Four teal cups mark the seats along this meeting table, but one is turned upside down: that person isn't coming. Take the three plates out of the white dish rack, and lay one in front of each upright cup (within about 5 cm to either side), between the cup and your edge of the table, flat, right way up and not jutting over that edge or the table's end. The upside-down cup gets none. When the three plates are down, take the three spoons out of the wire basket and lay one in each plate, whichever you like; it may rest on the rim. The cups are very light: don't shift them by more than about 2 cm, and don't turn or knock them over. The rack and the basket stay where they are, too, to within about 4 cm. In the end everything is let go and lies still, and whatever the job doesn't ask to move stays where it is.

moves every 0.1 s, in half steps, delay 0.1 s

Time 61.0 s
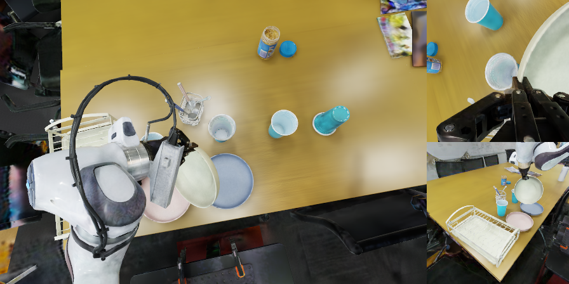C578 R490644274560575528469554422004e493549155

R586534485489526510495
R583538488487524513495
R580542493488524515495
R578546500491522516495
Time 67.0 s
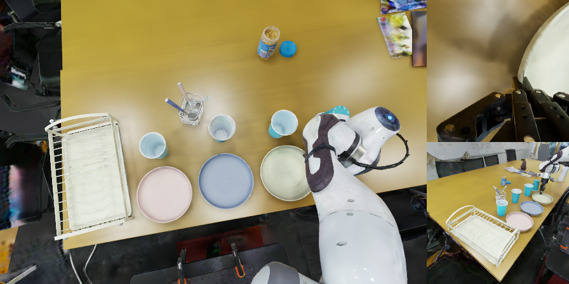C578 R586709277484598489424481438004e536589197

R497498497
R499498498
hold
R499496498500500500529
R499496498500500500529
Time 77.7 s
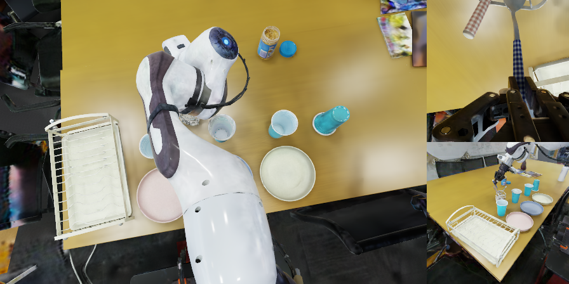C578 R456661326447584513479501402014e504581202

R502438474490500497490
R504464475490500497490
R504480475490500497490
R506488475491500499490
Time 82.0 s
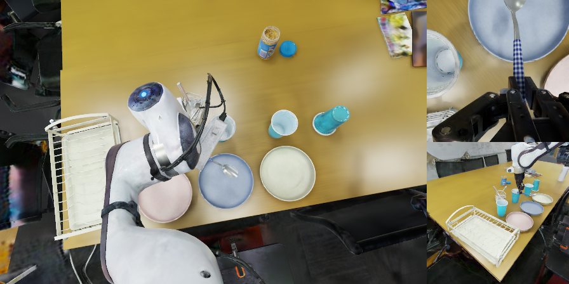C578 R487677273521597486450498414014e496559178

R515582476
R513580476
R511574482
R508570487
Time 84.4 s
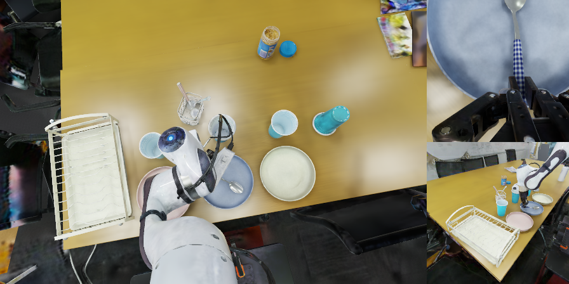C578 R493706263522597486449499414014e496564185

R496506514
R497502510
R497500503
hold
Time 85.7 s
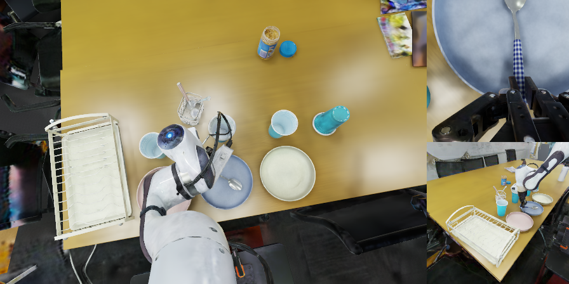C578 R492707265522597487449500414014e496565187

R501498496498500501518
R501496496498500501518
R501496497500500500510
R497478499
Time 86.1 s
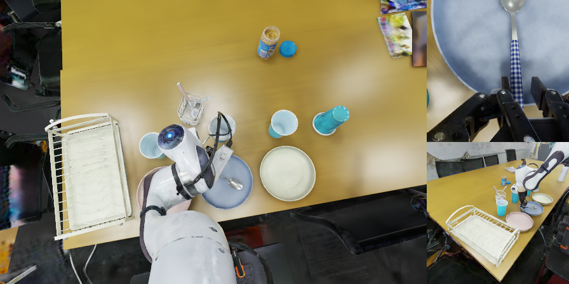C578 R492707265522597487449500414032e496565187

R496460501
R490428514504504505500
R484398527508506510500
R476390542512510517500
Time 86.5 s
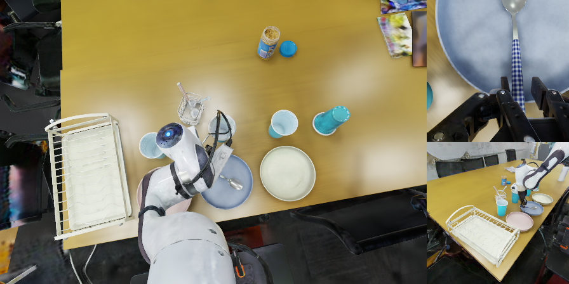C578 R492702267522597488448501415032e496563185

R473394550514512523500
R473410556515512525500
R475424564515512526500
R475436570516512528500
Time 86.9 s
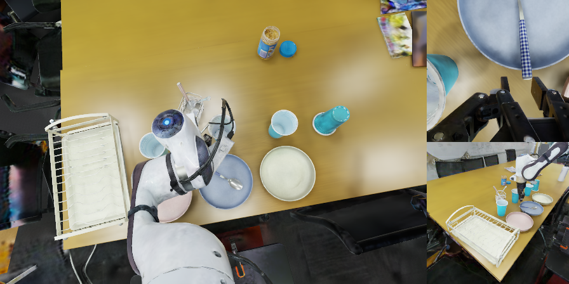C578 R487689275513599495441504419032e497560181

R476444578519512530500
R474448585521512529500
R474454591522512528500
R474460598522512528500
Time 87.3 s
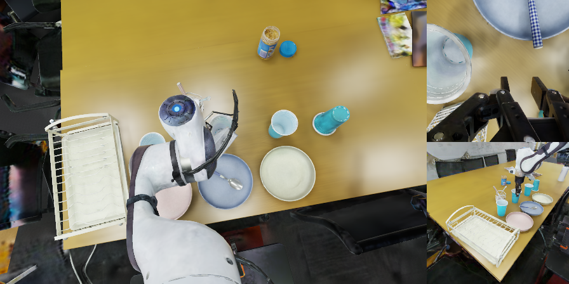C578 R484681285502600502434503425032e498560181

R474464602523512530500
R476470608523512530500
R476472610523512530500
R479472611524512528500
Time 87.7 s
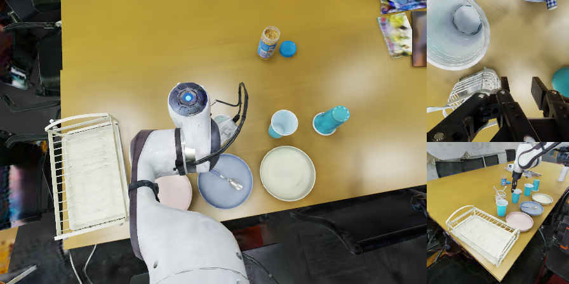C578 R480677298491599512427502431032e499562183

R478472613524512528500
R478472613524512528500
R480470615524512528500
R483470611523510524500
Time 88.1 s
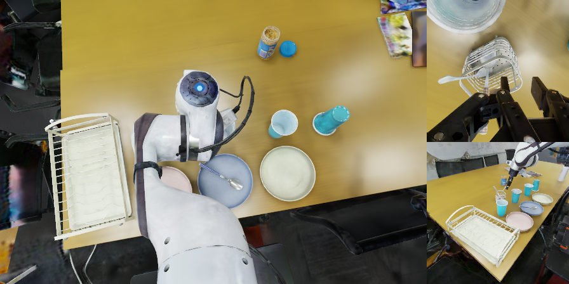C578 R476673311482596522422499438032e500566188

R486472606519506519500
R491478584515504514500
R491480577513502513500
R493480570510502509500
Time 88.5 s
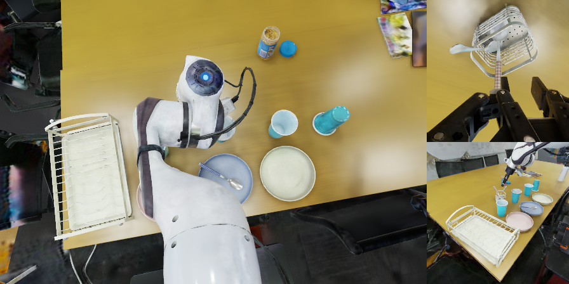C578 R474671321477593528420498440032e501570193

R495480559507500508500
R496482554507500508500
R495484546504500507500
R495486540502500506500
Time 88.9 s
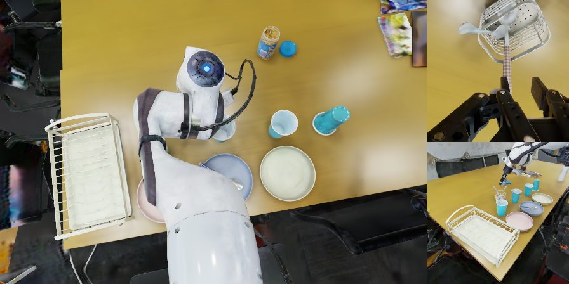C578 R473670328476592530420499440032e501574196

R495492534
R496500527
R499504522
R502508518
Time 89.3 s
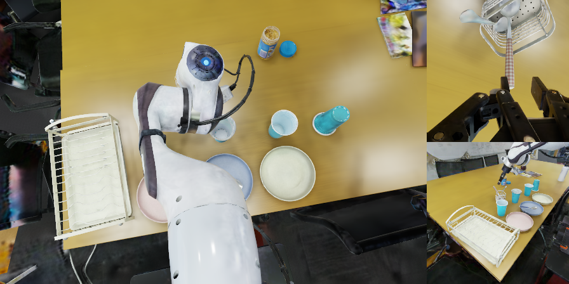C578 R472670330475592530420498440032e501576198

R502508518
R504502518
R504496518
R506492517
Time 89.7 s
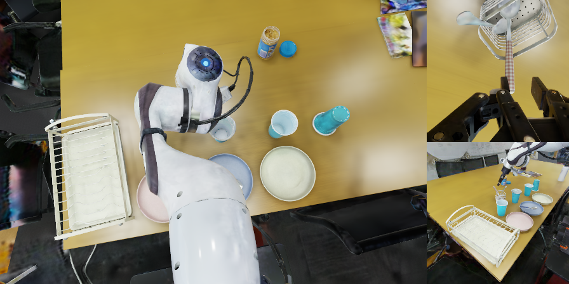C578 R472673330475592529420497440032e501577199

R505488515
R507488514
R507490514
R506492513
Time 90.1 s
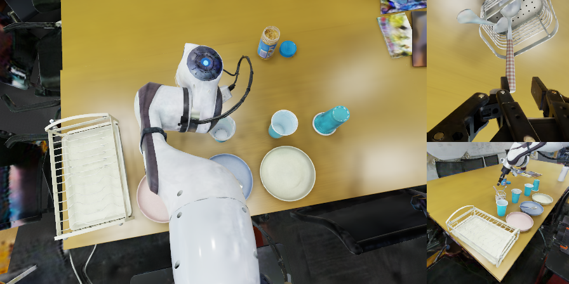C578 R472672331475592530420497440032e501578200

R505496509
R504498505
hold
hold
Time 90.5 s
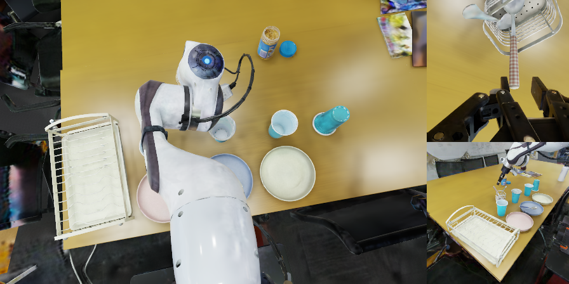C578 R472671332475592530420498440032e501578200

hold
hold
hold
R495518504
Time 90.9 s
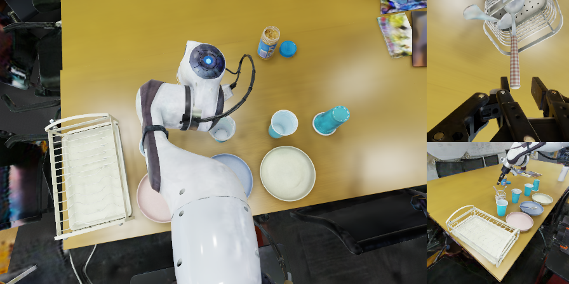C578 R472672332474592530419497441032e501579200

R489538510
R484556516502496499500
R480566522
R479560526504496499500
R479552526506496498500
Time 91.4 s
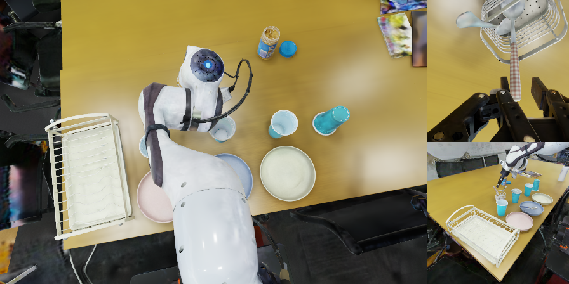C578 R471680333474592529420495441032e501582203

R483536525506496498500
R487528524506496498500
R490520520505496496500
R491516518505496496500
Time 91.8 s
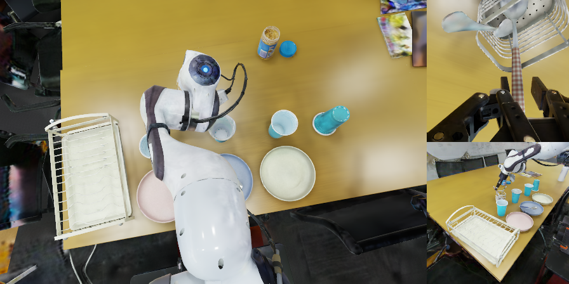C578 R469685335473592529420495441032e500587206

R494510515505496496468
R496506512505496496468
R497502510505496496471
R499500509505496496481
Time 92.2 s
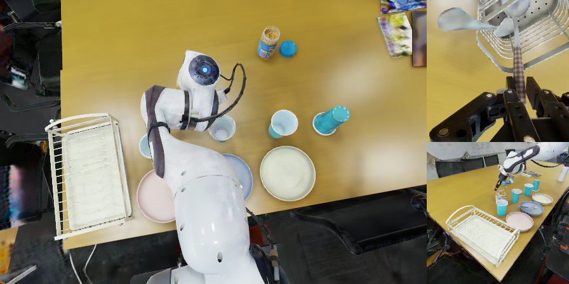C578 R468687336473592529420495441014e500588207

R498500507505496496486
R498500507505498496486
R499502504503498497486
hold
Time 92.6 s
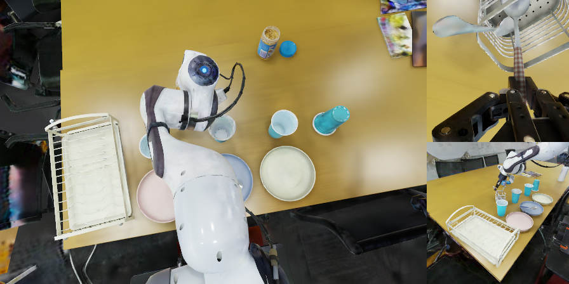C578 R468686337473591531420496440014e499588207

hold
R504502501
R504502501
R501490504
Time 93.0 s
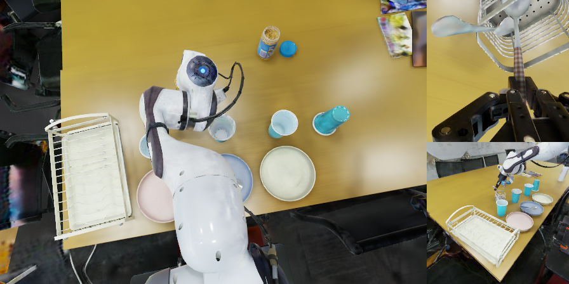C578 R468686337473591531421497439014e499589207

R499478504
R496456508
R494438508
R491410505
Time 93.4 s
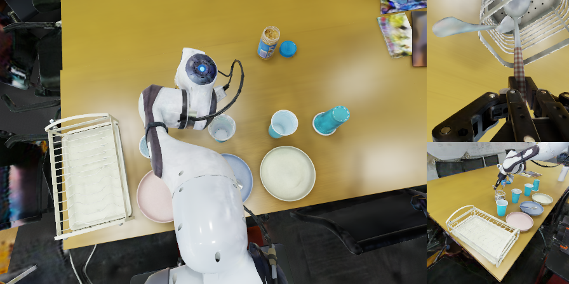C578 R468683339474591533421499439014e499588207

R490388501494502500490
R490380497492504501490
R493378492491504499490
R495396487491504499490
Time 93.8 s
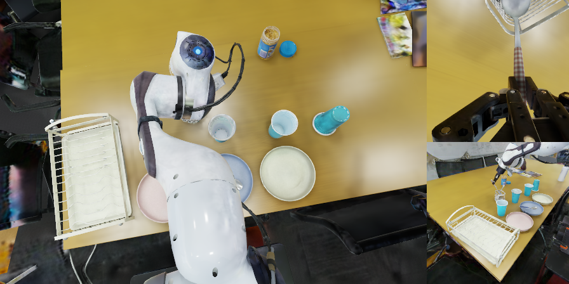C578 R466668343473590534422500438014e498586206

R497414484491504499490
R500446481490506501490
R502470480490506501490
R503486478490506501490
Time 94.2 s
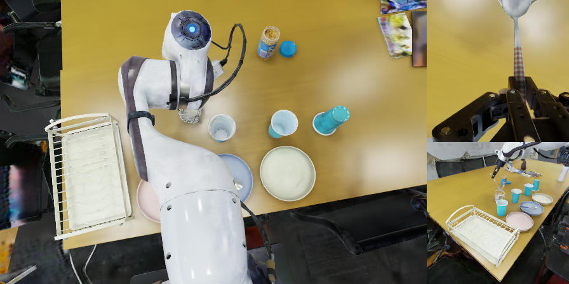C578 R465658344473590534422500438014e497584204

R503492478489504499490
R501492478491504499490
R501492478492504501490
R500490483494504500490
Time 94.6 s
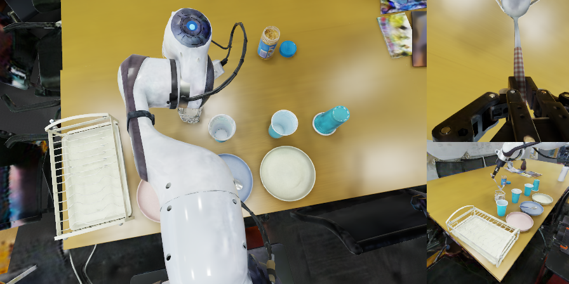C578 R465658343474591533421499438014e497584204

R501490485
R501492489
R501498491
R501502496
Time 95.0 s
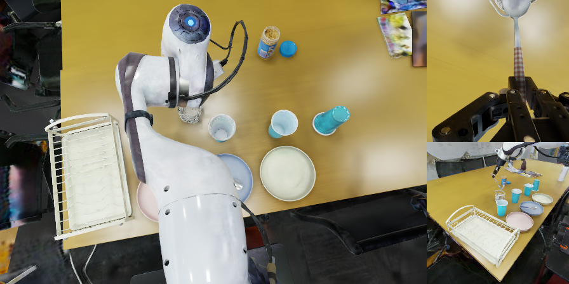C578 R465656341474591531420498440014e497583204

R501506496
R501506496
R501504497
hold
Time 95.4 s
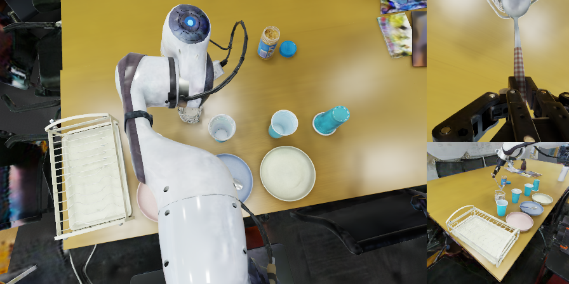C578 R465657341474592530420498440014e497583203

hold
hold
hold
hold
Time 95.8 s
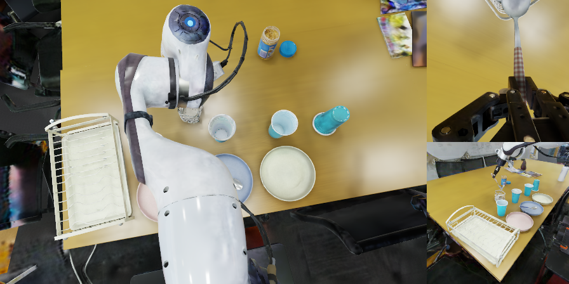C578 R465657340474592530420498439014e497582203

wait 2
R506482498
R512462492
R533458472499496496490
R551460453496492493490
R566478435490486489490
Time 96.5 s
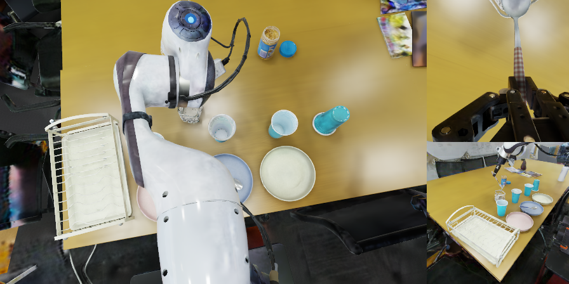C578 R468652339476592532420500440014e498580201

R575494423484480484490
R576510419483476481490
R572518420482472479490
R568522421480470477490
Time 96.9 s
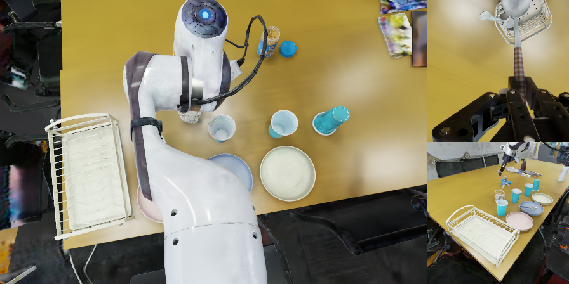C578 R480652330482595524425503434014e501574196

R566522422480470477490
R565522425480470477490
R566522427481470477490
R566522427482470479490
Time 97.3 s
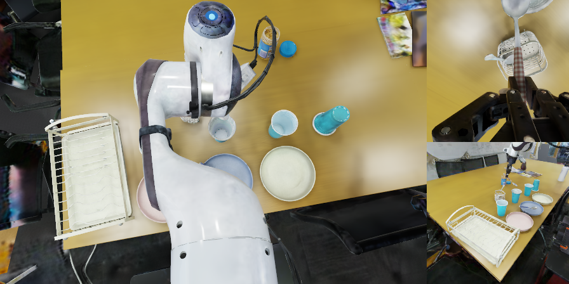C578 R491656320492599513434505425014e502571193

R566524427482470479490
R566526427480470479490
R564526429480470477490
R563528430480470479490
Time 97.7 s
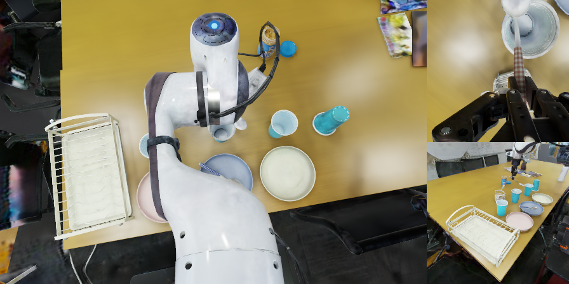C578 R502660310504600504444506417014e503568191

R561530432480470479490
R559534433480470479490
R559536433480470479490
R558538436481472481490
